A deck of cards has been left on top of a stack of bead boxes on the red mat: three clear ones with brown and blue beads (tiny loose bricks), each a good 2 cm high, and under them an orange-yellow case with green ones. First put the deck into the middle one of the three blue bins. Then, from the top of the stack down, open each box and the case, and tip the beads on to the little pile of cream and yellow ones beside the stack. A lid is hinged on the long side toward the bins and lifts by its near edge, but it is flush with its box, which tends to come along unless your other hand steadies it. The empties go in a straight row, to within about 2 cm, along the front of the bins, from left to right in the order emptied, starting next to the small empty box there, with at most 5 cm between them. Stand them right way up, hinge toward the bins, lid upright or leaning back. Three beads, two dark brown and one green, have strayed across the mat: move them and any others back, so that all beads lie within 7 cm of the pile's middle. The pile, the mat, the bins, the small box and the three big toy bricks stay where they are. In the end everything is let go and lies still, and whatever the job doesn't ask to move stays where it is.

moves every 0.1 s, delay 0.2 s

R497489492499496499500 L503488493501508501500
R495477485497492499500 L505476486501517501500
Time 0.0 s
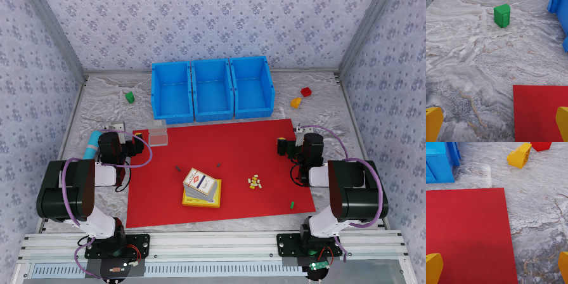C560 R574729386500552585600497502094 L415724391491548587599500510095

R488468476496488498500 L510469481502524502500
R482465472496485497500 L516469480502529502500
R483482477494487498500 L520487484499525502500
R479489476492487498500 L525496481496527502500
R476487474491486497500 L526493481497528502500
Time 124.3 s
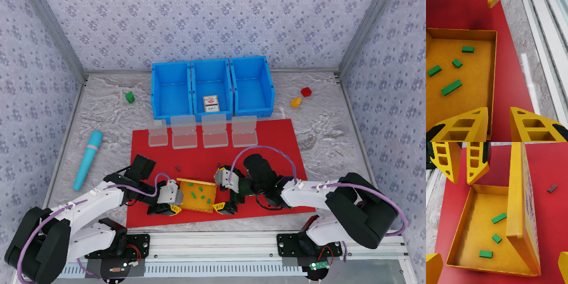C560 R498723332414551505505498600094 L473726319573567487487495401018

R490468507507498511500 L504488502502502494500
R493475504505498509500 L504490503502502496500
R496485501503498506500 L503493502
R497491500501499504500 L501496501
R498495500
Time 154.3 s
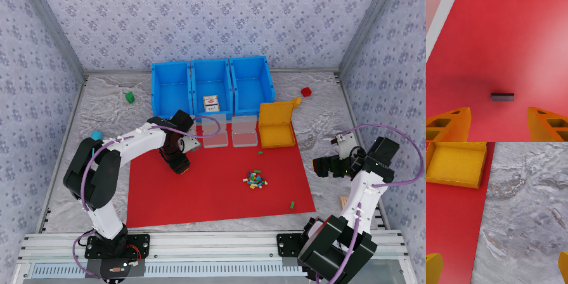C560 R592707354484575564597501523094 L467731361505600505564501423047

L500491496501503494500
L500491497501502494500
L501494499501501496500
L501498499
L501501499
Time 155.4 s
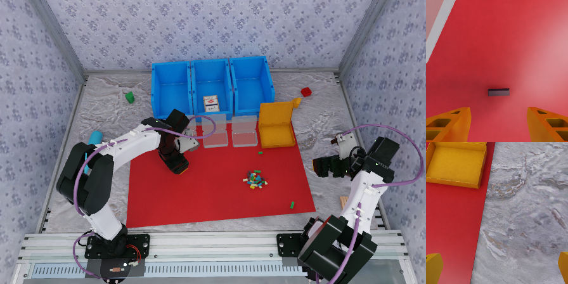C560 R592707354484575564597501523094 L468729360511599506562498421047

L499523500
L503514507
L503512507
L501513505
L500516501498498502500
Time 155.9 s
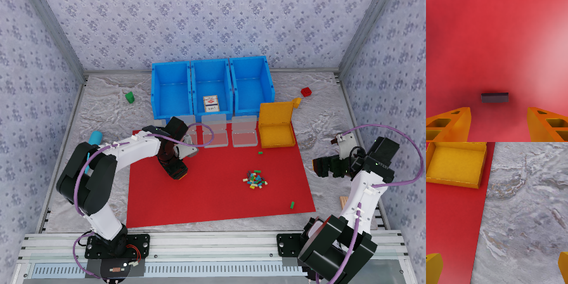C560 R592707354484575564597501523094 L467735359512599509562499421047

L498517499497498502500
L498518498497498502500
L498515498497498502495
L499513499497498502495
L499511499497498502491
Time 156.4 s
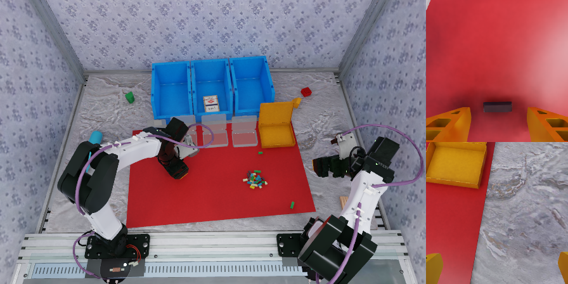C560 R592707354484575564597501523094 L467737359513599509562499421046

L498511499497498502491
L498511499497498502491
L498511499497498502491
L498509499497498502491
L498506499498498502491
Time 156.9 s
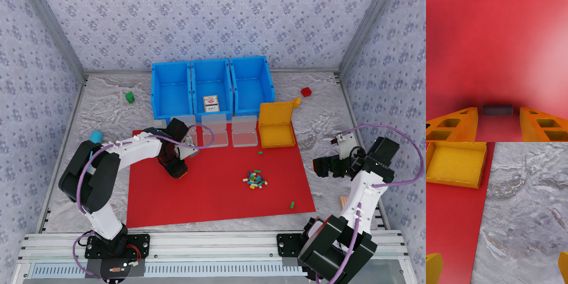C560 R592707354484575564597501523094 L467738359512599508562498421032

L498506499498498502491
L497506499498498502491
L497506498498499502491
L497506498498499502491
L497506498498499502495
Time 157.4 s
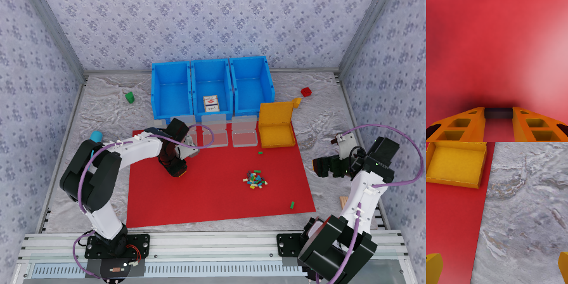C560 R592707354484575564597501523094 L467738359513599508562498422022

L497506498498499502495
L498498500498499502495
L499491501498499502506
L499478501498499502500
L500465502
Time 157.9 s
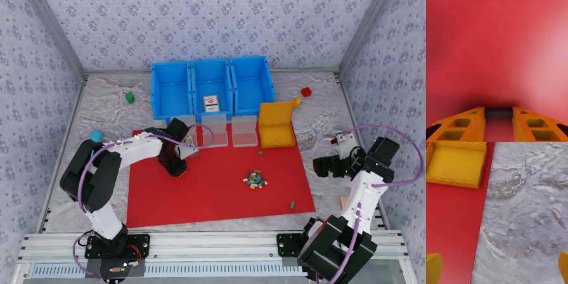C560 R592707354484575564597501523094 L468738359513599508562498422022

L499467501
L498474498
L496482495
L496483496
L498483499
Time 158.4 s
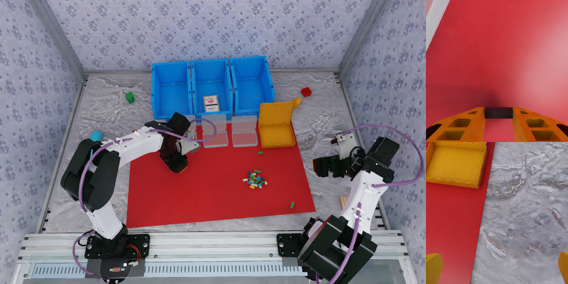C560 R592707354484575564597501523094 L468734360511599506563497422022

L498483500
L499483501
L500486502
L500493502
hold
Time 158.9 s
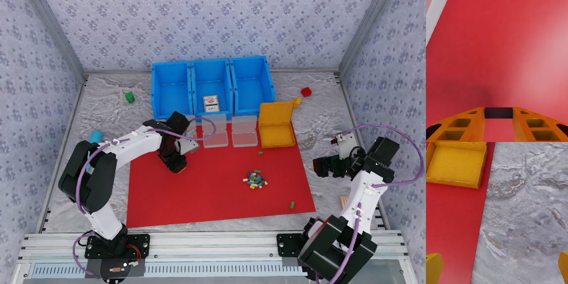C560 R592707354484575564597501523094 L468729360512599507563498422022

L499502500
L499502500
L499502501
L500502501
L500502500
L500502500
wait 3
L514499496
L529496493
L537495491
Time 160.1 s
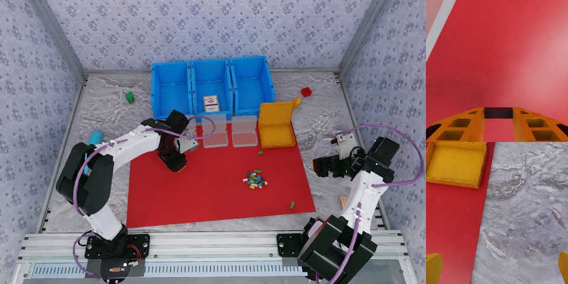C560 R592707354484575564597501523094 L468729360512599507564498423023

L544497488
L542502486497499502500
L538505485497498502500
L539505485497498502500
L539505485498498502500
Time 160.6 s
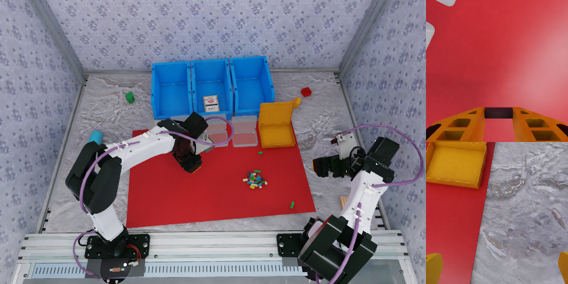C560 R592707354484575564597501523094 L485726357514599509562498421023

L539505487498498503500
L540507486498498503500
L540509485498498503500
L538509485498498503500
L538510485498498503500
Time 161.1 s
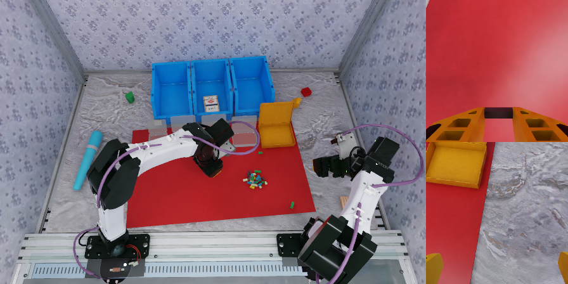C560 R592707354484575564597501523094 L502725352514599508562498422023

L538511485498498503500
L537512486498498504500
L537515485498499504500
L537518484498499504500
L534519484498499504500
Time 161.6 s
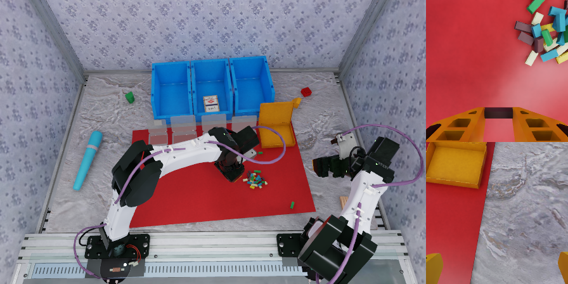C560 R592707354484575564597501523094 L519726348515599508563497422023

L528521485498499504500
L522523487499499504500
L513523490499499505500
L507522493499500505500
L502518494499500504500
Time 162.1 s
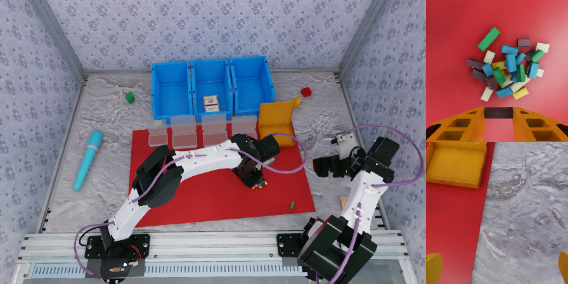C560 R592707354484575564597501523094 L531731345515599507563496423023

L500514495499500504500
L500512495499501503514
L500512495499501503511
L500512495500501503507
L500512495500501503500
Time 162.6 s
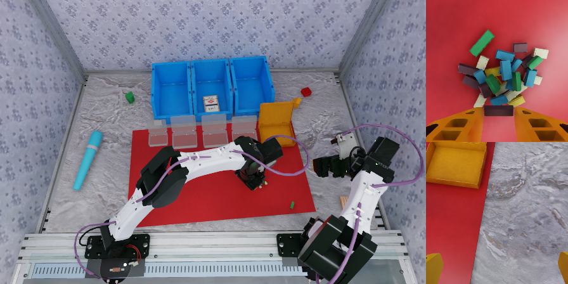C560 R592707354484575564597501523094 L532732345514599507564497423033

L500511495500501503500
L500508496
L500493498
L500478500
L488469504501500498500
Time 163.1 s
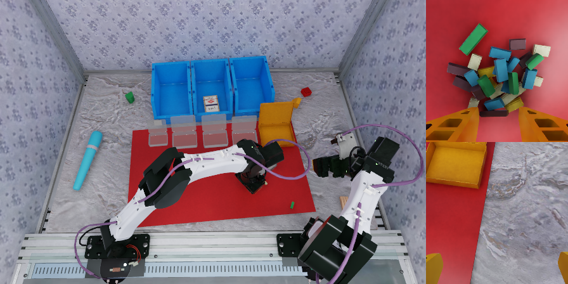C560 R592707354484575564597501523094 L532735343511599507563498423033

L476466505503500496500
L466466505503500496500
L463459509506500492500
L464458518508500488500
L464465520508500488500
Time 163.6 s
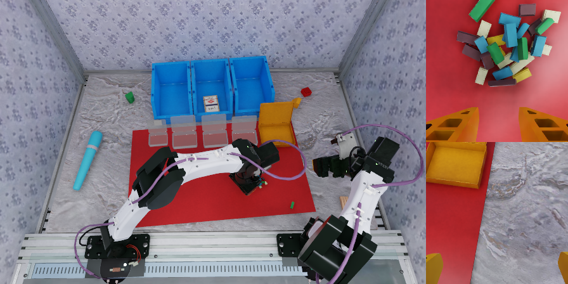C560 R592707354484575564597501523094 L523730341508600506564499423033

R488504505497500500495 L465470521509501488500
R475507511494501499495 L466474520510502488500
R469510514492503498493 L467476518510503488500
R472513514490507497491 L466475518510503487500
R478514515490512496491 L467475519510503487500
